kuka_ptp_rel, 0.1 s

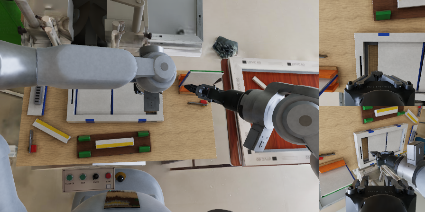R joints 130 37 -146 129 6 38 -28, 371 -182 458, 45 47 -76, -1 85 53, 40. L joints -47 -78 82 -98 -12 -3 68, 421 -78 259, 16 -7 -99, -4 100 -8, 0. Camera 142 9 1068, 27 -15 -95, 0 -99 16

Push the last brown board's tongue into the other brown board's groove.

R: PTP_REL {A1 0.60, A2 -0.13, A3 -0.32, A4 -0.01, A5 0.14, A6 0.23, A7 -0.26}
R: GRIP(40.3)
L: PTP_REL {A1 0.20, A2 0.07, A3 -0.10, A4 0.17, A5 -0.05, A6 -0.23, A7 -0.14}
